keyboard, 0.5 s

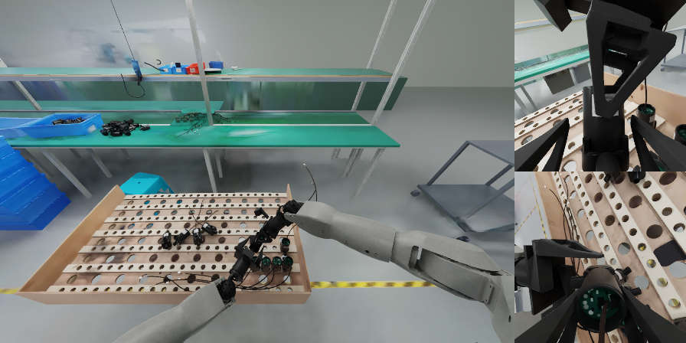R 14 702 377, -64 75 -17, 36 49 80, 44. L -5 721 364, 50 3 86, 84 22 -50, 70. Base. Camera 927, 0 64 77, 100 0 0

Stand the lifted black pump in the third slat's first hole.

R> d20 w27 i1 q1 x11 L> a54 f17 s19 k7 q10 l4 z2
